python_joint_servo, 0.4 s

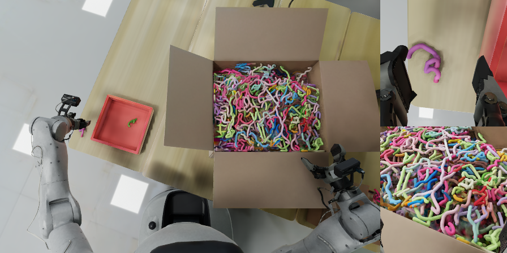R joints -95 -70 149 -118 -13 -48 74, 356 -447 334, 89 37 -26, 38 -92 -1, 121. L joints 53 -52 -84 -58 56 -26 -69, 496 507 79, 31 -1 -95, -19 -98 -5, 61. Camera 295 6 1123, 17 -1 -99, 1 -100 1
right.servo_j([-1.652, -1.222, 2.600, -2.055, -0.230, -0.841, 1.287])
right.gripper.move(0.121)
left.servo_j([0.932, -0.915, -1.459, -1.020, 0.973, -0.454, -1.205])
left.gripper.move(0.061)

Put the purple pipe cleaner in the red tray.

left.servo_j([0.972, -0.966, -1.603, -0.900, 1.062, -0.477, -1.191])
left.gripper.move(0.062)
